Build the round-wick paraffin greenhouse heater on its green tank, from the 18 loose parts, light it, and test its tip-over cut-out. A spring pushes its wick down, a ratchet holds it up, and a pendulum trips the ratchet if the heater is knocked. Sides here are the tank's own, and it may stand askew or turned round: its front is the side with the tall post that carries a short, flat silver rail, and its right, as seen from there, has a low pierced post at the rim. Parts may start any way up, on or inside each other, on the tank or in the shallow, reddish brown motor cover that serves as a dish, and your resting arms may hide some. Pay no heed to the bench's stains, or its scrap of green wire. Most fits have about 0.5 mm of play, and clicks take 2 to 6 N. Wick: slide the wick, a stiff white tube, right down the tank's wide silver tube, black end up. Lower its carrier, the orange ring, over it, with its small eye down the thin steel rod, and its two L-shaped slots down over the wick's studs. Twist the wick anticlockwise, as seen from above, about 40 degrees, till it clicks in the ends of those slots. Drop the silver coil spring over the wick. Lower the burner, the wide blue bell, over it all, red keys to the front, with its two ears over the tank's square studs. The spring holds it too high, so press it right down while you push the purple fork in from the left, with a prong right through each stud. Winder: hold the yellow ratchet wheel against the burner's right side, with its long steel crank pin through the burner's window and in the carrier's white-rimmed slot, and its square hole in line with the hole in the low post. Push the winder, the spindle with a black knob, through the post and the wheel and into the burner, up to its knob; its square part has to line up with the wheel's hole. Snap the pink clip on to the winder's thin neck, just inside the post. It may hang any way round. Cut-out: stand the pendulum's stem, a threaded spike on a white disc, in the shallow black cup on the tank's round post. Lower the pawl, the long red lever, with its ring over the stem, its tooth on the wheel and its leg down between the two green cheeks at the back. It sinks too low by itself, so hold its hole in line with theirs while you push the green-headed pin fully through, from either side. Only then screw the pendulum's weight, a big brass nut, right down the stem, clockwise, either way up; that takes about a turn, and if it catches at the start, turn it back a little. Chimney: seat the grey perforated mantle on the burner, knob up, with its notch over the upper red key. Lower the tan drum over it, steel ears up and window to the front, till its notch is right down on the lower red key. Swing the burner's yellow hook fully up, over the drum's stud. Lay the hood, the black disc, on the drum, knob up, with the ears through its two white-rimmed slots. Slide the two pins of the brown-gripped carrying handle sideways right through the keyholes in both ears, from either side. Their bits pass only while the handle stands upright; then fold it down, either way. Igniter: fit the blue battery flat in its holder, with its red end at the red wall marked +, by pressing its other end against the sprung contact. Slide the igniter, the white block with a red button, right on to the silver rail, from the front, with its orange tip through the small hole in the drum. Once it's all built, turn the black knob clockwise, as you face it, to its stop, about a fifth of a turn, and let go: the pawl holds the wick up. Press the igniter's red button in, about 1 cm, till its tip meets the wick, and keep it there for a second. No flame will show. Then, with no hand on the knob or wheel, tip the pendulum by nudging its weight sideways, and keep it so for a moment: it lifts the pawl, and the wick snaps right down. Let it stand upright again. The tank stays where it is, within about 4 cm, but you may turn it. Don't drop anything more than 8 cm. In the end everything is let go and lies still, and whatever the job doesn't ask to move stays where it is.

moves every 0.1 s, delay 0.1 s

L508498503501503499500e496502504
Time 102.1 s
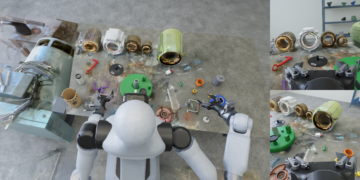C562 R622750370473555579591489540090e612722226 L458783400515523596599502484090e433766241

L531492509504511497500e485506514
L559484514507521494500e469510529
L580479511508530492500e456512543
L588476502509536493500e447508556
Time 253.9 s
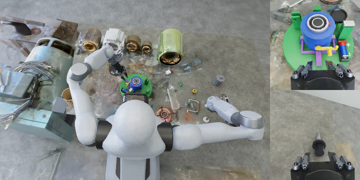C562 R697813340571566476499467406048e644695300 L488800431543586474449500414035e423703376

R505501499
R505501499501500500500
R505501500
R505501500
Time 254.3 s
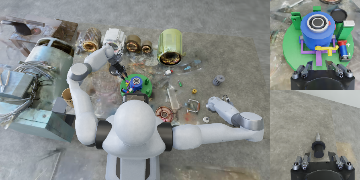C562 R699814340571566476498468405048e645696299 L488800431543586474449500414035e423703376

R503500500
R502501500
R503503499
R504503499
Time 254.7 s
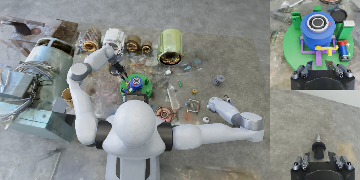C562 R700814340571566476498468405048e645696299 L488800431543586474449500414035e423703376

R504503499
R503503500e500504498
R503503499e501504497
R503504497
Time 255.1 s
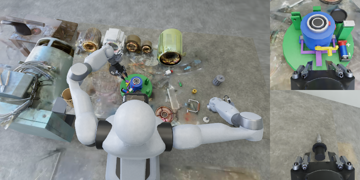C562 R701815340571566476498468405048e645696300 L488800431543586474449500414035e423703376

R504503498
R504503499
R504503499
R503503499
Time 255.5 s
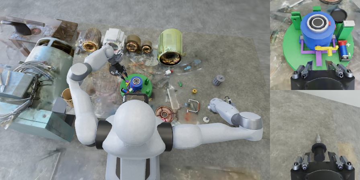C562 R703817339571566476498468405048e645697300 L488800431543586474449500414035e423703376

R503503499
R503503499
R504503499
R503502499e500504497
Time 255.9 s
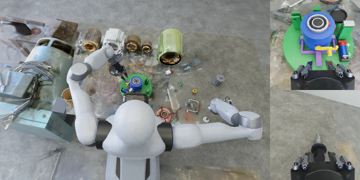C562 R704818338571566476498468405048e645697301 L488800431543586474449500414035e423703376

R502501500500500500460e501504496
R500501498500500500460
R500500499500500500464
R500500499500500500471
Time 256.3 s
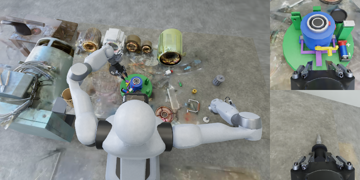C562 R705818339571566477498468405030e645698300 L488800431543586474449500414035e423703376

R500500499500500500471
R500500499500500500471
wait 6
R500483500
R500465500
R498477504
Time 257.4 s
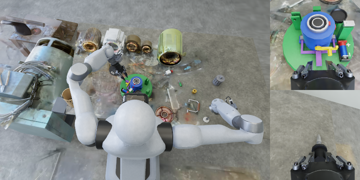C562 R705813337571566476499466406030e645698296 L488800431543586474449500414035e423703376

R497494506
R499500502
hold
hold
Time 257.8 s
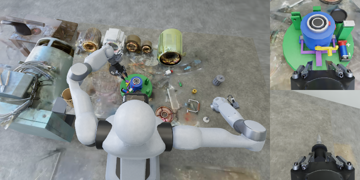C562 R705810338571566476499468405030e645700289 L488800431543586474449500414035e422702376

L495501496501502502500e498497499
L479503485502508506500e491490496
L460505472502514511500e483480493
L444505461502519515500e477474489
L436504452502523517500e473471485
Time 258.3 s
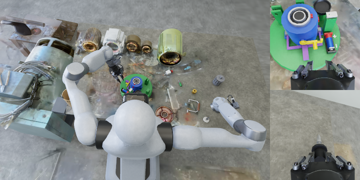C562 R705810338571566476498468405030e645700289 L475802423529591471437496422035e417697373

L436501448501523516500e472470482
L444499450500521513500e475474482
L457498459499517509500e480480484
L476498474499510505500e488488490
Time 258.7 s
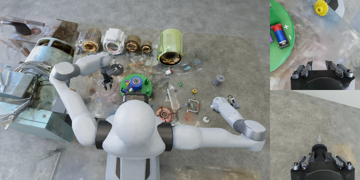C562 R705810338571566477499468405030e645700290 L449802405499595469419481445035e407687367

L491498489500504502500e496494496
L499499498
hold
hold
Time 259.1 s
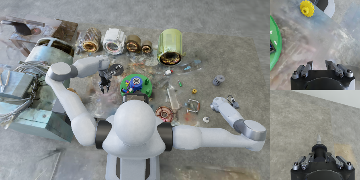C562 R705810338571566477499468405030e645700290 L445802401494595469416478450035e405685365

hold
L505501497501502501500e503500502
L519504486501507505500e511500507
L537507470502515508500e522501514
L551508456504522509500e530502518
L554506446506525508500e534503519
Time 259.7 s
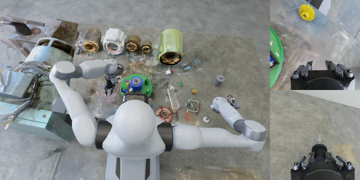C562 R705810338571566477498468405030e645700290 L455804394481595475412472461035e411685369

L554502443508526506500e536503518
L547499446508524503500e534504515
L537497453506519500500e527504511
L522497469503512499500e516502506
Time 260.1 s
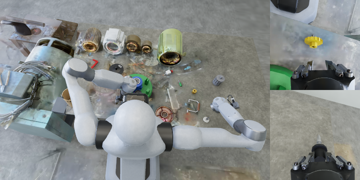C562 R705810338571566477498468405030e645700290 L476804373469595498406469489035e425686375

L509499486501505499500e507501502
L501500497
hold
hold
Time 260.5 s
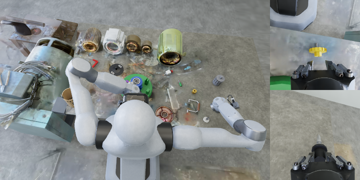C562 R705810338571566477498468405030e645700290 L478804369470595500405470493035e428686376

hold
L500503498499500501507
L500505497499500501507
L499507496
L498507496499499501500e511493502
L499507496e513491503
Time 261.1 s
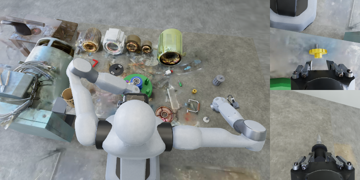C562 R705810338571566477498468405030e645700290 L478806368469595499405469493042e429687377

L498505499
L499506497499500501500
L500505497
L499505499
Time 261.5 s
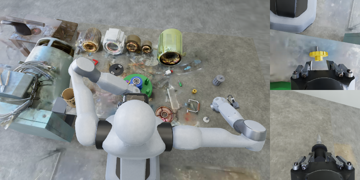C562 R705810338571566477498468405030e645700290 L478808367468595498405468493042e432685378

L498506499
L498508499
L498508499
L498508500
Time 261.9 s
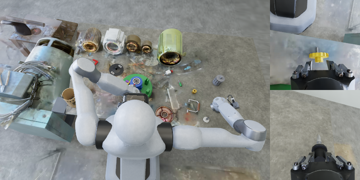C562 R705810338571566477498468405030e645700290 L477811366468595498405468494042e432687378

L498507500
L497507500
L497508500
L498508499
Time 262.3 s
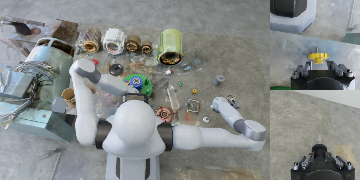C562 R705810338571566477498468405030e645700290 L476813367468595498405468494042e432688378

L498505499
L499503500500500500460
L500501500500500500460
L500501500500499500471
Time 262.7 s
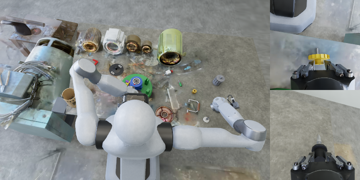C562 R705810338571566477498468405030e645700290 L475815366468595498405468494026e432690378

L500501500500499500477
L500500500500500500477
L500501500500500500477
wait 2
L500483500
L500465500
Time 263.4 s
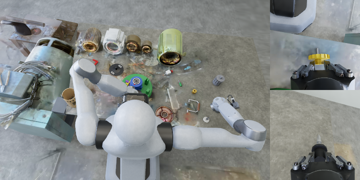C562 R705810338571566477498468405030e645700290 L475813366468595497406468493024e431687377

L502453502
L502451501
L502471501e499473493
L502491502e504486497
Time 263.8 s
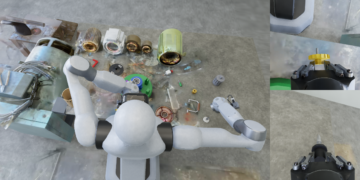C562 R705810338571566477498468405030e645700290 L476798366468595498406468493024e428679375

hold
hold
L501501501499499498490e496501499
L504508504497496493490e482507495
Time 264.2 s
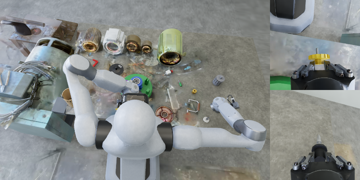C562 R705810338571566477498468405030e645700290 L476797366469595497405469493024e425677373

L506516509496492486490e464515490
L506522513495489481490e449522482
L502523516495485477490e440526473
L496523518496482474490e435528462
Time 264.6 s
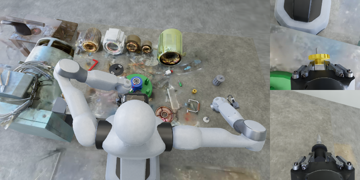C562 R705810338571566477498468405030e645700290 L479805372498599488402496480024e408684366

L487520518496480474490e435529452
L479517516497479475490e441528445
L471514515499479477490e448524441
L466511509499480481490e458519442
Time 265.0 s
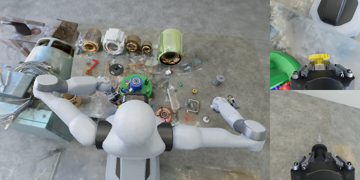C562 R705810338571566477498468405030e645700290 L473812378534593489414527457024e386693349

L466507505499483484490e469514448
L472504502500487488490e479509459
L480503501500491494490e488504475
L492501500500497498490e496502490
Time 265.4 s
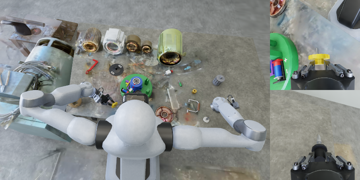C562 R705810338571566477498468405030e645700290 L461816379555583499434543439024e374699330

hold
hold
hold
hold
